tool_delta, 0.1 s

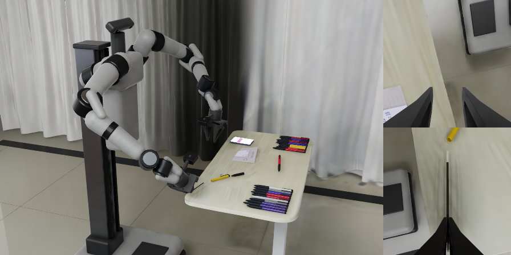R -1 783 1481, 39 69 61, 84 0 -54, 2. L 87 722 1829, -14 98 -13, -85 -5 53, 32. Camera 817, 0 34 94, 100 0 0

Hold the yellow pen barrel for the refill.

R497507493500502499498 L518480509498505506499
